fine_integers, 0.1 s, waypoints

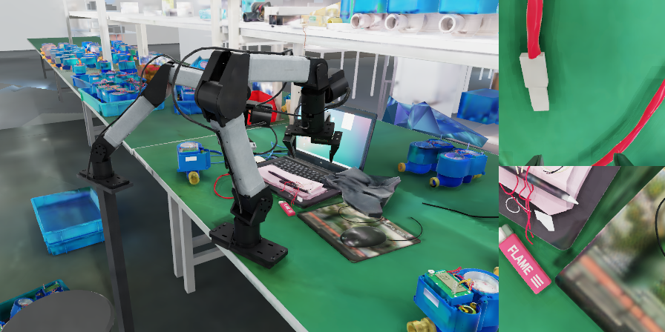R 244 -334 179, 28 11 -95, 35 -94 0, 97. L 255 -35 73, -8 12 -99, -87 48 13, 28. Camera -626 -832 544, 72 59 -37, 64 -77 0
24397,-33433,17940,-30004,-5460,-4623,9660,25512,-3508,7260,15835,-26882,-2232,2844

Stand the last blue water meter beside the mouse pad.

23414,-26991,18879,-30018,-5056,-4576,9816,27573,-693,16962,16520,-26116,184,2884
